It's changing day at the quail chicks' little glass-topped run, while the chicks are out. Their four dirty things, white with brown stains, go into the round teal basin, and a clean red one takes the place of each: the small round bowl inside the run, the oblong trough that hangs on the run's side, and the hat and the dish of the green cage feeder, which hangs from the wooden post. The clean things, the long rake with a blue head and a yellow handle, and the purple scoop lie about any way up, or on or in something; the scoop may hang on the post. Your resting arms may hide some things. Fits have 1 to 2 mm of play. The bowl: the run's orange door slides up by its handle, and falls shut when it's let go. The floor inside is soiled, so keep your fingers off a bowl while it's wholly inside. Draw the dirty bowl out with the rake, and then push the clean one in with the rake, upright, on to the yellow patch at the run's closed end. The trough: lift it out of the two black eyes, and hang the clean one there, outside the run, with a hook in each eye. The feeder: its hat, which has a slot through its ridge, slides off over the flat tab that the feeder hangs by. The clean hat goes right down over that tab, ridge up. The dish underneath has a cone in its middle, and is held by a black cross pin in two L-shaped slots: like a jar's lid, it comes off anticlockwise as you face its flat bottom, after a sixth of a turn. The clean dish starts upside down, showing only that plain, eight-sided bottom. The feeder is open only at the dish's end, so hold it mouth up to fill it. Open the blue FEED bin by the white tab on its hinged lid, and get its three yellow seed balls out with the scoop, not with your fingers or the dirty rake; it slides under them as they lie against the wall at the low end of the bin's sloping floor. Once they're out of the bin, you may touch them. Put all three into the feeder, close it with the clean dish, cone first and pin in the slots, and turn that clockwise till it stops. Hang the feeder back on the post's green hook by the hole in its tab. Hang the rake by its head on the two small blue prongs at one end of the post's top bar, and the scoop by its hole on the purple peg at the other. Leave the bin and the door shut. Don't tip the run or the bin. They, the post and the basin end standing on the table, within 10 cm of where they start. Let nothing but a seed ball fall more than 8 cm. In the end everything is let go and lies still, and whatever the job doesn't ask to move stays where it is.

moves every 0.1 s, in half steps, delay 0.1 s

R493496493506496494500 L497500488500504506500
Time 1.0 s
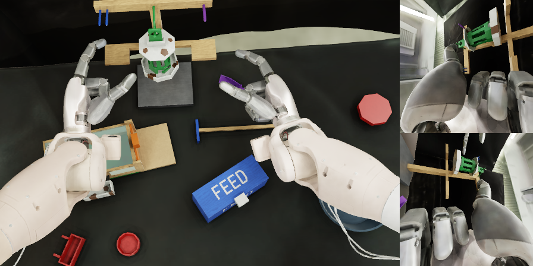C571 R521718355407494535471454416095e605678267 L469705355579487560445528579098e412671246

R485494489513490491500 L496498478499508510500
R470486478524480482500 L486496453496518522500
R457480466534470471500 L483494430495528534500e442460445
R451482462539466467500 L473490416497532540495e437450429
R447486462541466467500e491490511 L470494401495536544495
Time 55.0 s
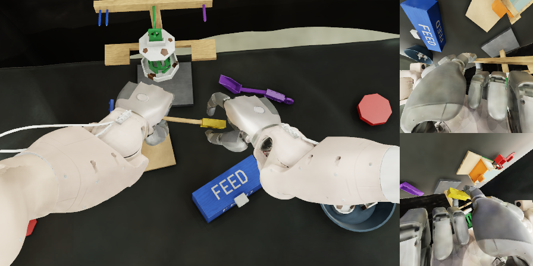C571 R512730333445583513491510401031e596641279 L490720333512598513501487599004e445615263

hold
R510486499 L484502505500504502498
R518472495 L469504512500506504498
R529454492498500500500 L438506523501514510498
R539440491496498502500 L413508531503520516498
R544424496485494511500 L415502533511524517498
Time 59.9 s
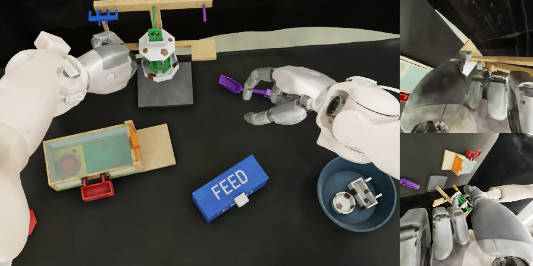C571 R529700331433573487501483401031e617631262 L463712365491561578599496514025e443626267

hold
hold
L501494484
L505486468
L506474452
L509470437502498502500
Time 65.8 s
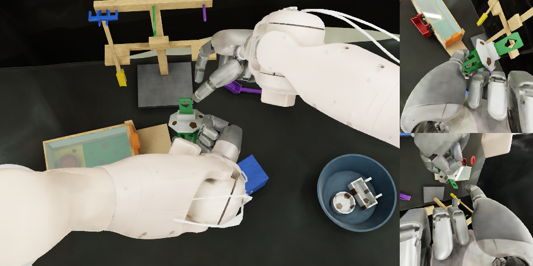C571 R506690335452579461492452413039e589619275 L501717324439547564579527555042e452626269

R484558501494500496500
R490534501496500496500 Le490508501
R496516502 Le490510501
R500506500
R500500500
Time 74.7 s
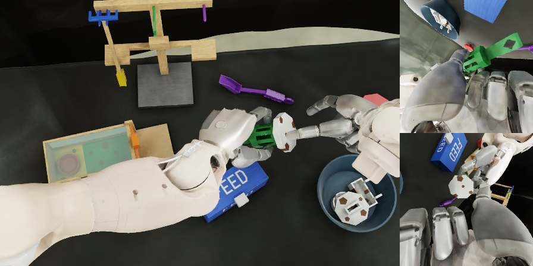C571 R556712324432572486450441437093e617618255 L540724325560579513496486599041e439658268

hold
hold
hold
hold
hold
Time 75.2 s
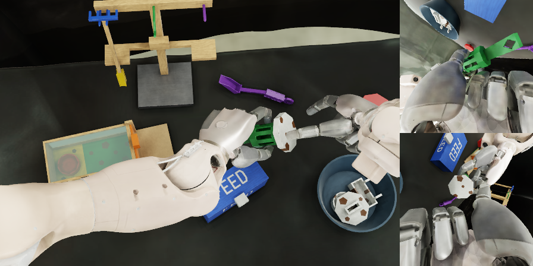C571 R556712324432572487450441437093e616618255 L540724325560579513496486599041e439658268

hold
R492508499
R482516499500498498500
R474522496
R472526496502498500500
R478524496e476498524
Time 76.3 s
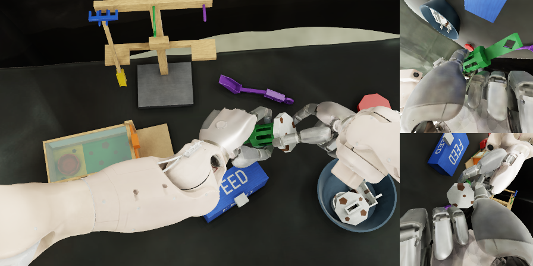C571 R549718323433573486450442436069e611618261 L540724325560579513496486599041e440658268

R500500500500500500486
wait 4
R500500500508494501490
R502502500516488501490
R502502500522484504490
R502502502528480504490
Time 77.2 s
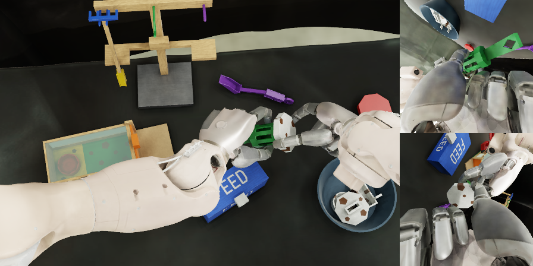C571 R549719323433573488455447428069e612619261 L540724325560579513496486599041e440658268

R502502502530480502490
R502502500530480500490
R502502500530480500490
R502502502530480498490
R502502502530478498490
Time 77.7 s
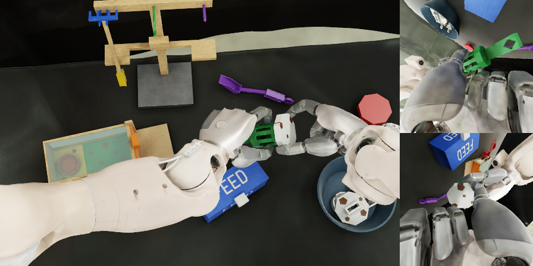C571 R550719323434575496472471408069e614622260 L540724325561578513496486599041e440658268

R502502502530478498490
R502502502530480498490
R502502504530480498490
R502502504528478498490
R502502502528478498490
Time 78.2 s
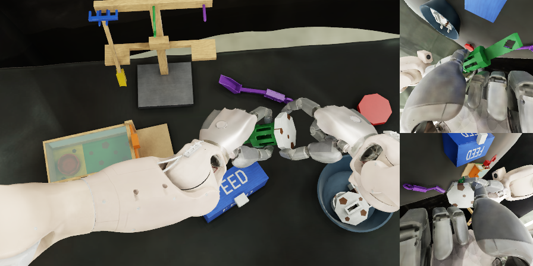C571 R550720324435576505492500400069e615625261 L540724325561578513496486599041e440658268

R500502502524484498490
R500502502516490499490
R502498500508494501490e513512491
R506496498e517510485
R506496500
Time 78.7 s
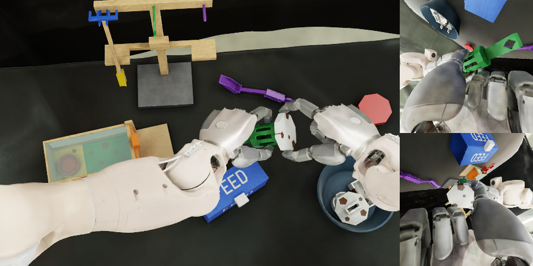C571 R551720324435575510504516401069e616628262 L540724325560579513496486599041e440658268

R504496500
R506496500
R504496500
R504496498
R506496498e513506487
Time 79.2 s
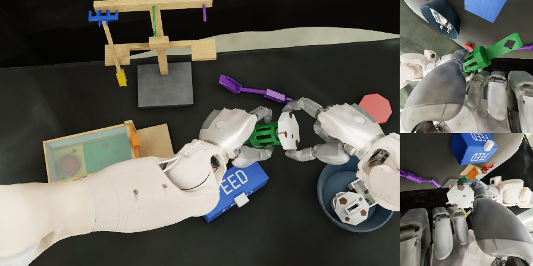C571 R552719324435575510503516401069e618628260 L540724325560578513496486599041e440658268

R504496498e515508487
R504496500
R506496500
R504498500
hold
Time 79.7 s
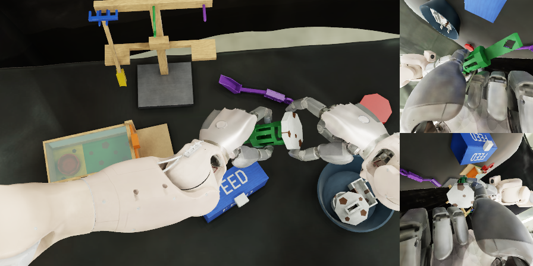C571 R553718324435575510503516401069e620628257 L540724325560579513496486599041e438658268

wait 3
R514490497500500498490 L486496497
R528480496498498496490 L470492494498502498490
R535482495494500496490 L439480489497504492490
R539488491493504493490 L413472483495506490490
R546508478483518487490 L395468482495506490490e407468453
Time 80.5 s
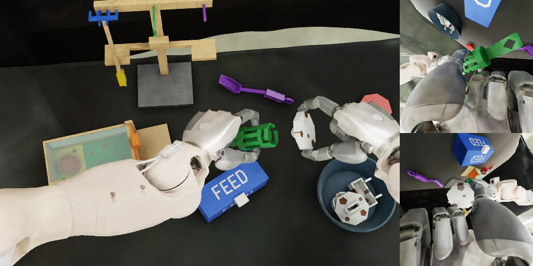C571 R560715323438578507504513401069e621625253 L530721323564576510498489599041e430656264

R553528466474528480490 L389464479493506487490e408468441
R550534458468536473490 L389464481493506487490
R548538454466542469490 L389466481495506488490
R548540454466540469490 L389466479495506488490
R548540454464540471490 L389466479493506487490
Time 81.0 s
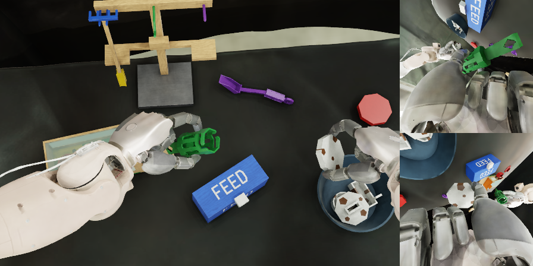C571 R573724312459591500472488405069e617614251 L501712317573569501504495600041e407649247

R543538459471540466490e441468539 L389464479493506487490
R539538465477536460490e419472560 L389464479493506487490
R528540476485524463490 L403470482495506490490
R517542487493514467490 L417474485497504492490
R508554495497508482490 L445482490496502494490
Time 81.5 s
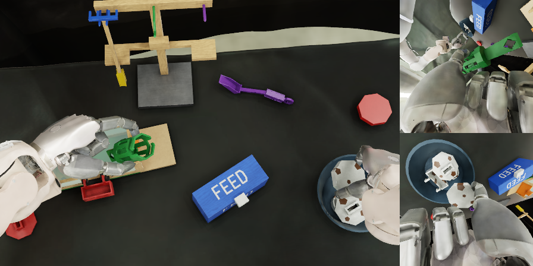C571 R583735303489599488439484423069e602610262 L473703311580560491511500599041e396646229

R502564498e449544558 L466488493498502496490
R500550498e448532546 L484494495
R500532498 L496498500
R500514500500500500518
R500502500500500500518
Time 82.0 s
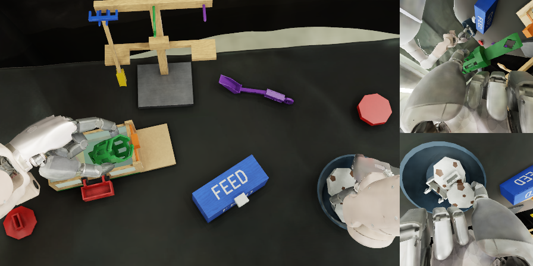C571 R584747303494599488436487424071e592618273 L467701310581558490512501599041e394645225

R500500500500500500510e477496506
Re477496506
hold
hold
hold
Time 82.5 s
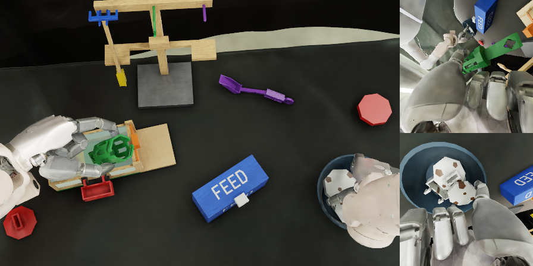C571 R584747303494599488436486424082e590618274 L467701310581558490512501599041e394645225

hold
hold
hold
hold
hold
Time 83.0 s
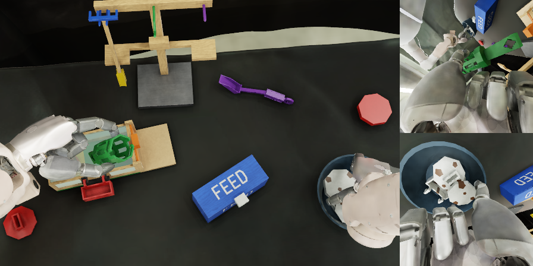C571 R584747303494599488436487424082e590616273 L467701310581558490512501599041e394645225

R500482500
R500466500
R500446502500500502500
R500430502502500506500e491436459
R496432506508496525488e529446442
R495438508515492541488
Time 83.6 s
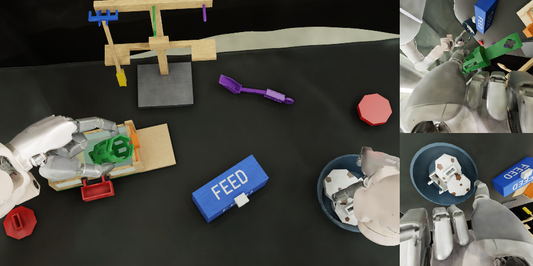C571 R584732303485598490439483423077e593607265 L467701310581558490512501599041e394645225

R480450502516490549485
R462460497516490553490
R433482487514488549500
R408500477513486543500e531538509
R394508469511486541500e522550526
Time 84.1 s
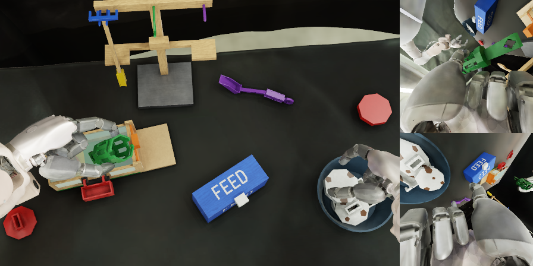C571 R572724302446584499457471414060e611609253 L467701310581558490512501599041e394645225

R390514467511486539500
R395522464511488539500
R403528460509488539500
R426550450507494541500
R446570442505498543500e543660487
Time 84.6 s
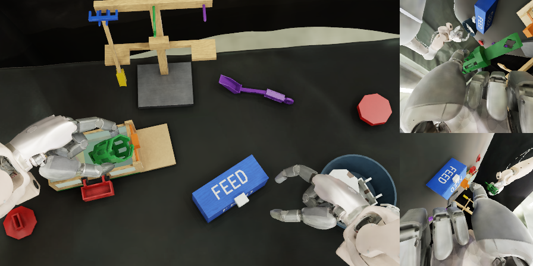C571 R544729292418557498480469407060e619632259 L467701310581558490512501599041e394645225

R466570443501500534500e530642474
R484566449498502528500
R489546465498502520500
R492528477499500512500
R497514488
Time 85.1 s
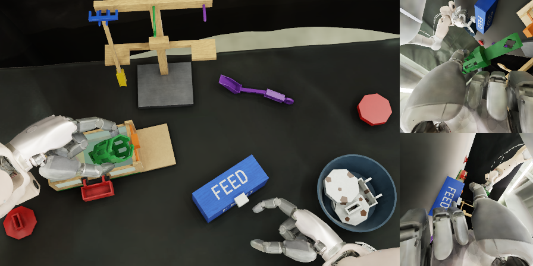C571 R536745280405532499489467406060e624662255 L467701310581558490512501599041e394645225

R500504496
hold
hold
R492502505498500498500
R483504511498498496500
R475502514
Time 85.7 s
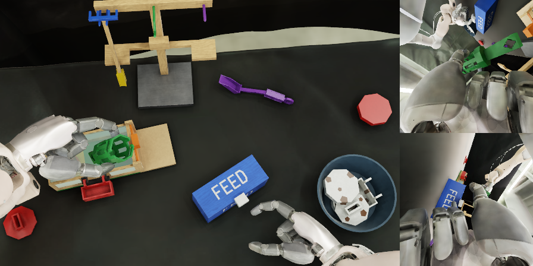C571 R535746280406533499489466407060e624665254 L467701310581558490512501599041e394645225

R473502516498498498500e498516498
R477504512e503518488
R485506507
R492486503500498498500
R500468502500496494500
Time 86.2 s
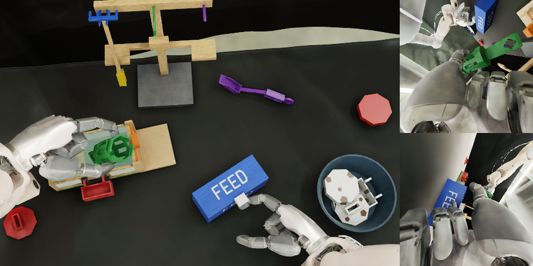C571 R529746284406534497490465407060e623667254 L467701310581558490512501599041e394645225

R500454506499492490500e528464472
R497446512499490486500e531460468
R494444520499490486500
R490444523499488486500
R486450529501490490500
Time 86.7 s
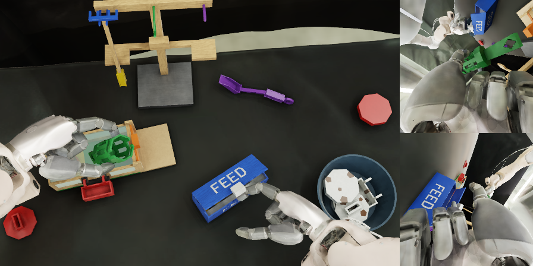C571 R528731287412546487495465407060e628657250 L467701310581558490512501599041e394645225

R481456535500492494500
R475466538500492496500
R472472544500494498500
R475484538500496500500
R480492530500496500500
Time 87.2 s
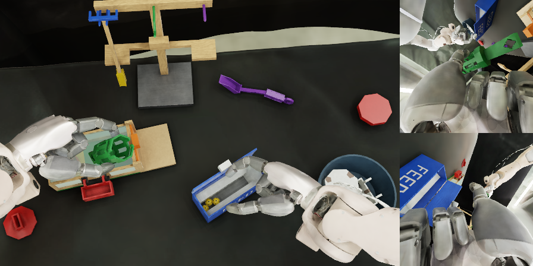C571 R522723297414549483499465406060e626652253 L467701310581558490512501599041e394645225

R484498523
R489500517500498500500
R493500507
hold
hold
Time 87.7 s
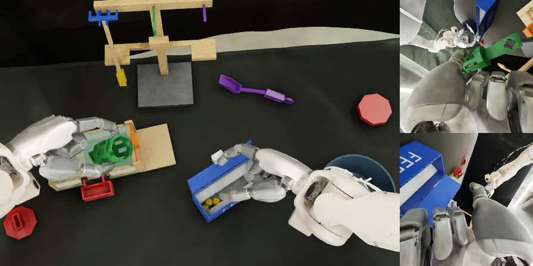C571 R519723301415549481501465406060e624652257 L467701310581558490512501599041e394645225

hold
R516492499
R534482501502500500500
R549478512504502498500
R559480519504504498500
R562496553508512495486
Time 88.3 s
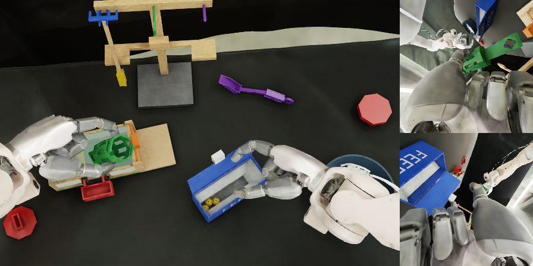C571 R527719303415550483500466406060e627651252 L467701310581558490512501599041e394645225

R561510587511520493486
R552520602515520487490
R546530608518516479495
R538540607518508473500
R530548607520504472500
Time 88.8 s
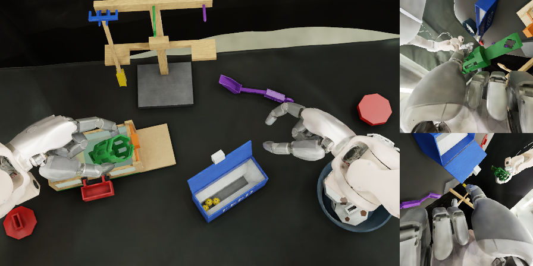C571 R543725328421562503482481404041e625651255 L467701310581558490512501599041e394645225

R530560597518506479500
R535572589515506487500
R536574577513504493500
R531568565512504499500
R521548544508504501500
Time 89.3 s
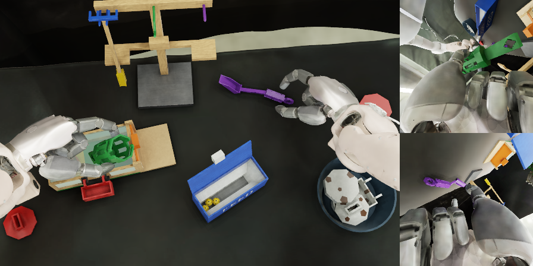C571 R553742354432571517475499403041e612659269 L467701310581558490512501599041e394645225

R512530523
R505514510
R498504502
hold
hold
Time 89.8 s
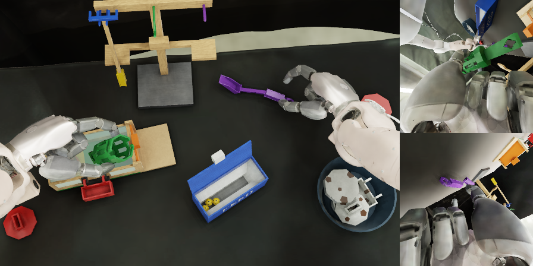C571 R555748358432570520473501404041e605667272 L467701310581558490512501599041e394645225

hold
R494510504502500500495
R488520505502500500495
R479530506500500500493
R475534508500500500495
R478528504
R484520503
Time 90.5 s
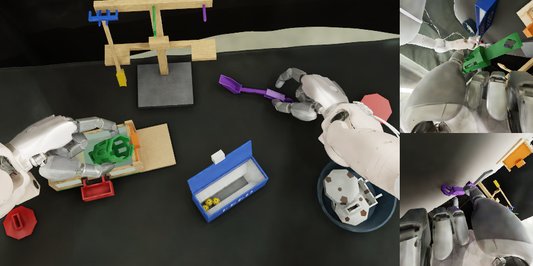C571 R550755360432570520473502404030e600671273 L467701310581558490512501599041e394645225

R492510501500498500471
R498502500500498500471
R500500500500500500493
R500500498500500500493
R500500500500500500493
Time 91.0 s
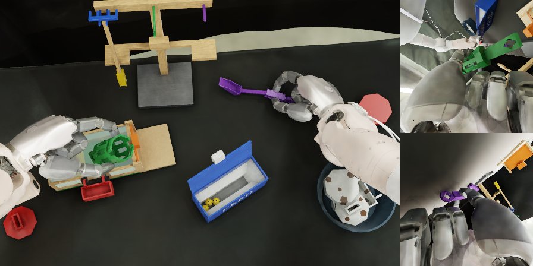C571 R549756360431570520474501403009e599672273 L467701310581558490512501599041e394645225

R502484502
R500468500
R502464500
R502468500
R502482502
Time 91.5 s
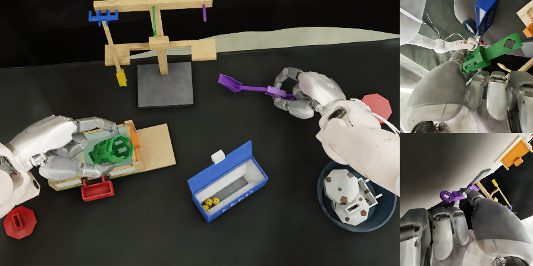C571 R549750360431570519474501403009e601669273 L467701310581558490512501599041e394645225

R502496502
hold
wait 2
R498484494500496498493
R499470488500492496493
R500436480499486492493
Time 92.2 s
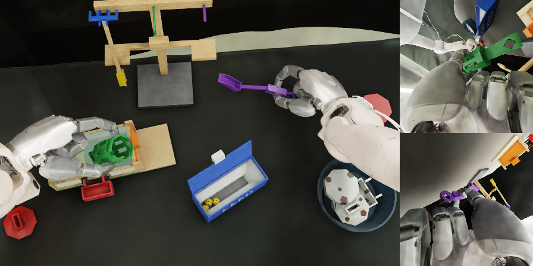C571 R549746359432571518476502403009e604664273 L467701310581558490512501599041e394645225

R498406472499478488493
R499394464501474484493
R496396452502472480493
R491404439504472470493
R488414427505470464493
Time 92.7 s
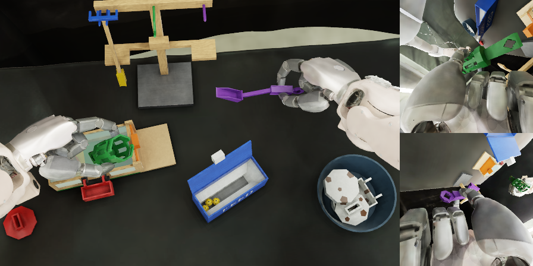C571 R547720346445584501503504400009e616643265 L467701310581558490512501599041e394645225

R485422415507468458493
R483428408510468455493
R483444416511470457493
R482458424511472459493
R481496438517476461493
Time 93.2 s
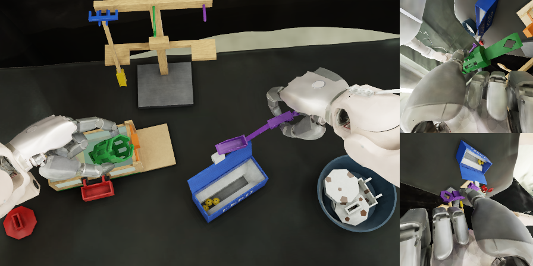C571 R542704324480598497532504405009e621629256 L467701310581558490512501599041e394645225

R480532450523478462493
R481552460521482468493
R484564471518484473493
R491566483509492487493
R496562494
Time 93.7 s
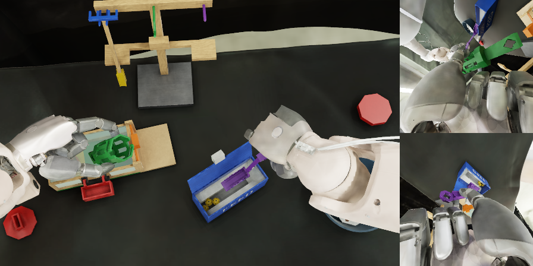C571 R538717313509598514550508414009e614624262 L467701310581558490512501599041e394645225

R500548500
R500536500
R500518500
R500504500
hold
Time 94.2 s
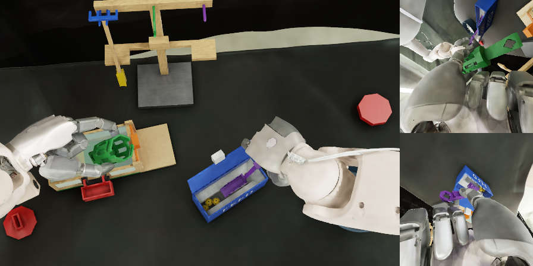C571 R538725312510599514550508414009e611628266 L467701310581558490512501599041e394645225

hold
R500508500502498500493
R500514502504496500493
R502520502500498502493
R504524502498500504493
R504526502498500504493
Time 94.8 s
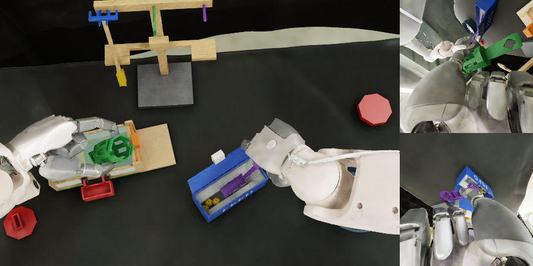C571 R538729313508598515551509415009e610629267 L467701310581558490512501599041e394645225

R506526502498500504493
R504524500498500504493
R504524500498500504493
R494516496
R485508489498500502493
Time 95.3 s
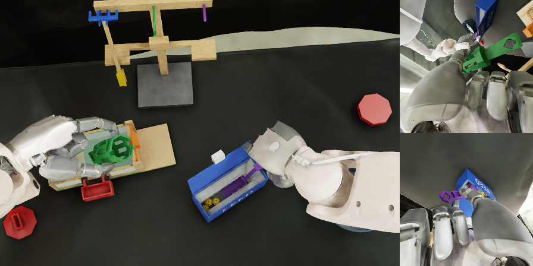C571 R539735314505599514551510414009e610633269 L467701310581558490512501599041e394645225

R481504486e500512504
R479504486498500502493e500512504
R479504486
R479504484498500502493
R479504484
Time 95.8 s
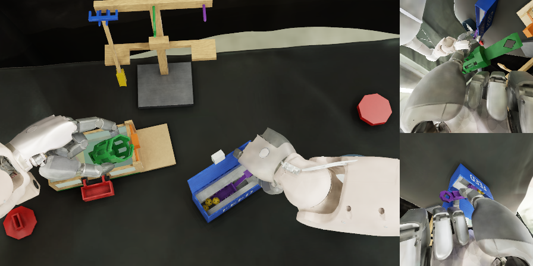C571 R533736310503599512551509414009e608635271 L467701310581558490512501599041e394645225

R479504484498500502493
R481502486
R485502489
R494498496498500506493
R504494502493500509493
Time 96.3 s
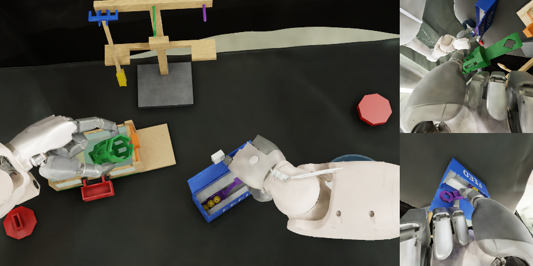C571 R529737307501599511551509414009e606636272 L467701310581558490512501599041e394645225

R509490507491500511493
R511488507491498515493
R511488509489500517493
R513490509489500517493
R513490511488500519493
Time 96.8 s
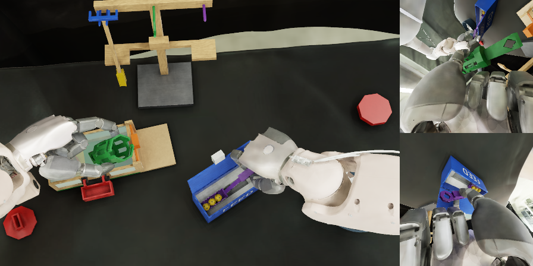C571 R531734309488599502551508414009e613637268 L467701310581558490512501599041e394645225

R513492511486500519493
R509486507491500513493
R508482505495500508493
R509468507498500506493
R511456509
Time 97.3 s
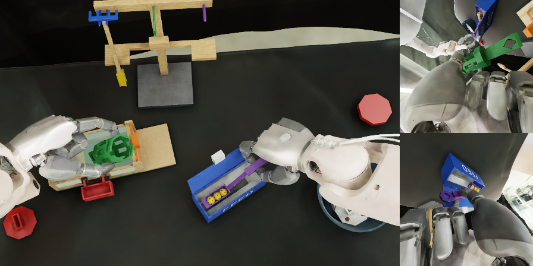C571 R534730311475597494550507414009e617638263 L467701310581558490512501599041e394645225

R507466507
R504478502498500502493
R502490500
hold
hold
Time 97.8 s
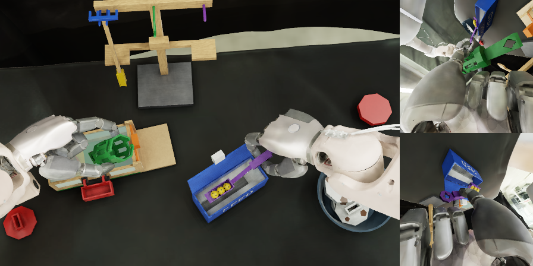C571 R536724312474596493550507414009e620636260 L467701310581558490512501599041e394646225

hold
R498490504500498500493 L506508496498496498490
R493480507 L513514493496494496490
R487456517500492500493 L525530488495488490490
R482436523498488500493 L535544483493482485490
R476424528500488498493 L550562474488476479490
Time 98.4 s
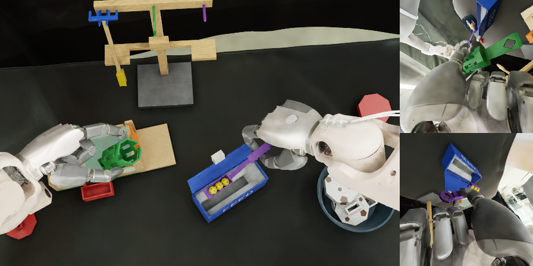C571 R534716315474596491554507416009e619634261 L471705308585553495505503600041e394648226

R470420530500490498493 L563574469486470475490
R466438529498492500493 L561572467486472477490
R462456529498494500493 L557566470486474477490
R459474533500490498493 L548554476489480481490
R459488539500484498493 L538542479493486487490
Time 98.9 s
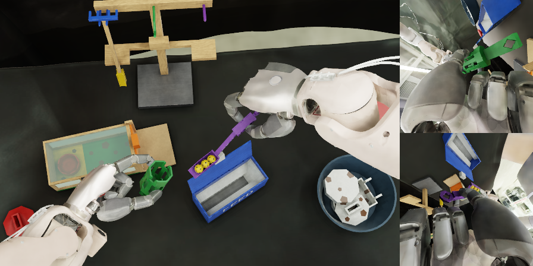C571 R525700323476596489560506421009e612627265 L486723301593533513481516597041e398660231

R464502521498488500493 L523526488495490492490
R472512504500494500493 L515516493496494494490e505530492
R480514496 L508508497e501522488
R487514491 L502504496
R493506493 L500500500
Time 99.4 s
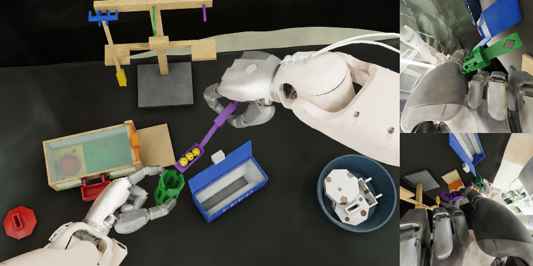C571 R517702326477596487566505425009e604627271 L491728298594528518476521595041e400667231

hold
hold
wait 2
R498500496504500494493
R494500494507500491493
R493498489511500487493
